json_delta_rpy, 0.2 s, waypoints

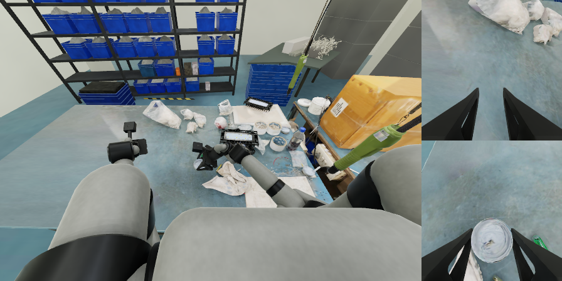R 448 122 89, -2 70 -71, 100 5 2, 59. L 500 399 162, 73 13 -67, 17 -99 0, 37. Base. Camera 64 61 647, 70 0 -72, 1 -100 0

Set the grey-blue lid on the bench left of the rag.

{"right": {"position": {"x": -6.4, "y": 36.3, "z": -33.4}, "rotation": {"roll": -0.2, "pitch": 0.5, "yaw": -2.2}, "grip": 0.53}, "left": {"position": {"x": 0.0, "y": 0.0, "z": 0.1}}}
